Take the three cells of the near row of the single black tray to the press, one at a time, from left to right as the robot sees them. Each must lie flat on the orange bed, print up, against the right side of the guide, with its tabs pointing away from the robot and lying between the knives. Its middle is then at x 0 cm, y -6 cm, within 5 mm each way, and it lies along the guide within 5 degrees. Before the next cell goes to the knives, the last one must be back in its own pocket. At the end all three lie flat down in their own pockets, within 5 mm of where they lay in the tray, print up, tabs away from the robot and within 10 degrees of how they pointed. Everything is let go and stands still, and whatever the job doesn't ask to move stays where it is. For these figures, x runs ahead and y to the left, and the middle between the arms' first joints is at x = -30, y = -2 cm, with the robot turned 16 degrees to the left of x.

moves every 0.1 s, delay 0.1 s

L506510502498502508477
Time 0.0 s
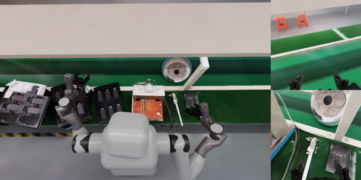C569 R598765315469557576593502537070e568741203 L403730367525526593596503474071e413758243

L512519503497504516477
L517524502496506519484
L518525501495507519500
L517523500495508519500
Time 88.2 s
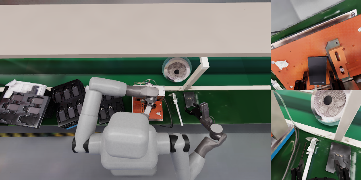C569 R598765315469557576593502537070e568741203 L523771315499600500407499537048e446676317

L502502498
L502501499
L502501499
L501501498
L501501498
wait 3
L500500499500500500485
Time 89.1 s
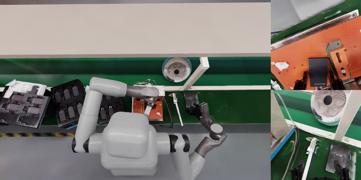C569 R598765315469557576593502537070e568741203 L523772315500600500407500537048e447676317

L500500500500500500485
L500500500500500500490
L500500500500500500493
L500500500500500500493
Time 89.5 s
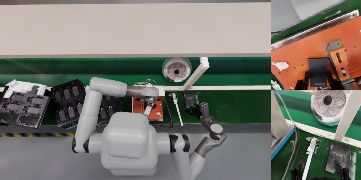C569 R598765315469557576593502537070e568741203 L523772315500600500407500537041e446676317

L500500500500500500493
L500492499
L499483498
L495480495500493500490
L491482494501486500490
L478487494501484500490e480479499
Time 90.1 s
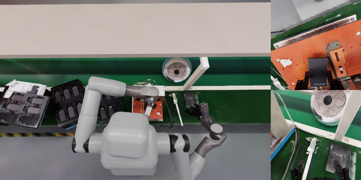C569 R598765315469557576593502537070e568741203 L522766313500600500405500531041e444673317

L467491496500485500490e472477499
L460496502501486501490
L460498502501488500490
L464499501500490500490
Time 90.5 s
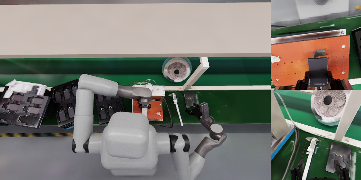C569 R598765315469557576593502537070e568741203 L510764311500600500401500510042e434667316

L463499501500489500490
L463499501500488500490e468485493
L463499500500489500490e471483491
L463500502501489501490
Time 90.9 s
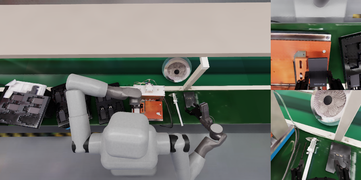C569 R598765315469557576593502537070e568741203 L496764310500600500400500495042e421663315

L462502502500488501490
L467503501500489500490
L468508502500492500490
L467514503500494500490
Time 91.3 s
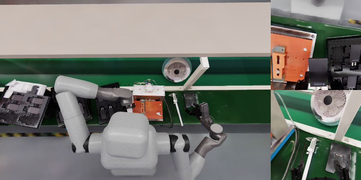C569 R598765315469557576593502537070e568741203 L483765310500600500402500481042e410661311

L470514503499494500490
L474519503499497500490
L476524505e485509497
L476526503
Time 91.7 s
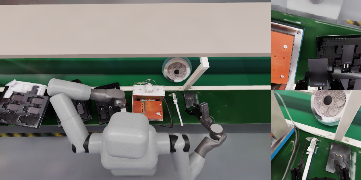C569 R598765315469557576593502537070e568741203 L472772312500600501403500476042e401663309

L479526503
L482525502
L485521502e487520499
L490518502e487522500
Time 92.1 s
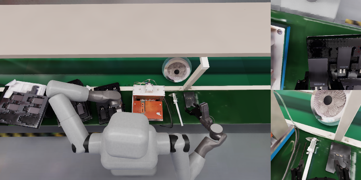C569 R598765315469557576593502537070e568741203 L465782313500600501403500476042e398668308

L494516501
L495513501
L496511502
L497508501e492515499
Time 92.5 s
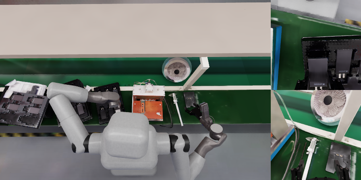C569 R598765315469557576593502537070e568741203 L462787314500600500403500476042e395674309

L498507501e492516498
L499507500
L499507501
L498507502
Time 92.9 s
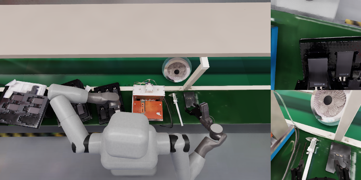C569 R598765315469557576593502537070e568741203 L462790314500600500403500476042e393678309

L498506501e496511499
L499504501e496510499
hold
hold
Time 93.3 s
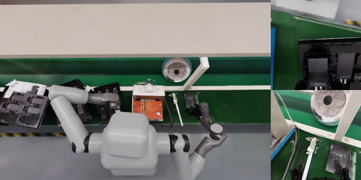C569 R598765315469557576593502537070e568741203 L462792314500600500403500476042e393681308

L499499502
L499499502
hold
hold
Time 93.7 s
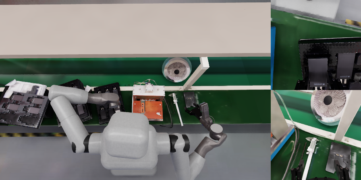C569 R598765315469557576593502537070e568741203 L462792314500600500403500476042e393681308

hold
L499502501
L499504501
L499506500
L500507499
L500506499e498510500
L501506499e498511499
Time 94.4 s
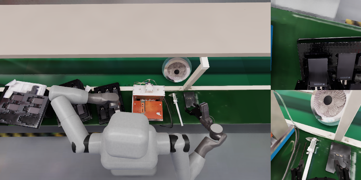C569 R598765315469557576593502537070e568741203 L461794315500600500403500475042e392682308

L501505498
L501505499
L500504500
L501504500
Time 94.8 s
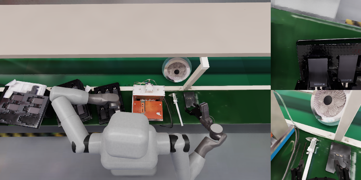C569 R598765315469557576593502537070e568741203 L461796314500600500403500475042e392685308

L501504499
L501503499
L500502499
L501502499e498506499
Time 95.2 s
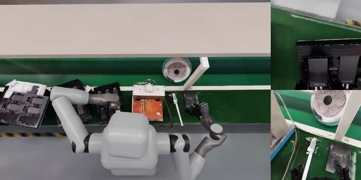C569 R598765315469557576593502537070e568741203 L461797314500600500403500475042e392686309

L501503499e498507499
L501502499
L500502500
L500500500
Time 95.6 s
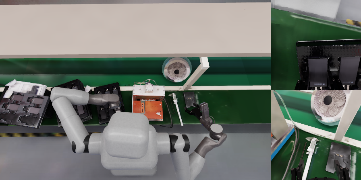C569 R598765315469557576593502537070e568741203 L461797314500600500403500475042e392687308

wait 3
L500500500500500500514
L500500500500500500507
hold
hold
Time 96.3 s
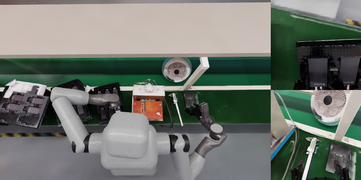C569 R598765315469557576593502537070e568741203 L461797314500600500403500475049e392687308

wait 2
L500493501
L500486501
L500477501
L499473500
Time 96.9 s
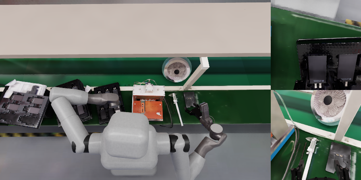C569 R598765315469557576593502537070e568741203 L461794315499600500403499475049e390685307

L493472498501500500522
L488473497501501500522
L484475495500501500516
L482476495
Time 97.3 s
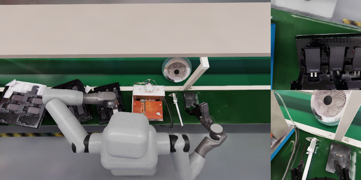C569 R598765315469557576593502537070e568741203 L457784314499600500403499476068e385680303

L485481496e485482483
L489486496e490483487
L494493498
L498498499
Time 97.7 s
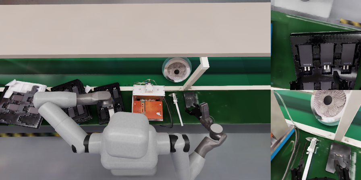C569 R598765315469557576593502537070e568741203 L452777312499600500403499475070e380674297

hold
hold
hold
hold
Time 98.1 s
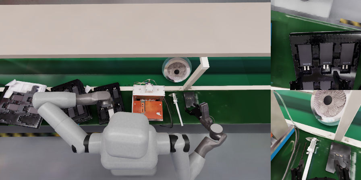C569 R598765315469557576593502537070e568741203 L452777312499600500403499475070e380674297

hold
hold
hold
hold
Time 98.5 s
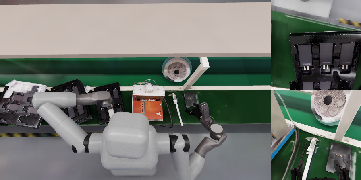C569 R598765315469557576593502537070e568741203 L452777312499600500403499476070e380674297

hold
hold
hold
hold
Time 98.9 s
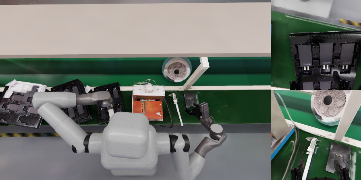C569 R598765315469557576593502537070e568741203 L452777312499600500403499476070e380674297

done
